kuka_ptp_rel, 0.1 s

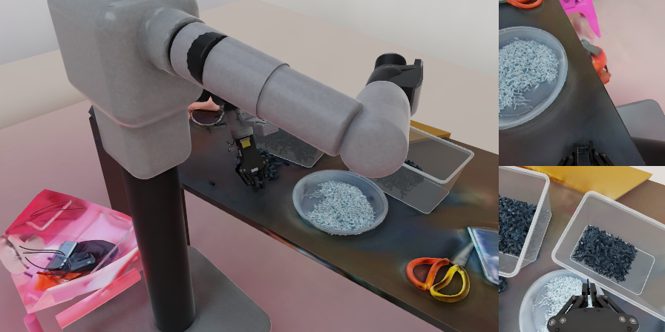R joints 49 75 -60 -105 74 54 4, 456 -298 167, 41 23 -88, 49 -87 0, 4. L joints -19 17 63 -102 22 47 -60, 230 -118 28, -8 -51 -86, -99 17 -1, 17. Camera -387 -752 767, 54 59 -61, 74 -68 0

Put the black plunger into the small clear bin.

R: PTP_REL {A1 1.14, A2 -3.57, A3 0.83, A4 4.55, A5 1.90, A6 2.26, A7 -3.98}
R: GRIP(0.2)
L: PTP_REL {A1 0.08, A2 -0.26, A3 0.16, A4 0.76, A5 0.00, A6 -0.37, A7 0.32}
L: GRIP(10.2)
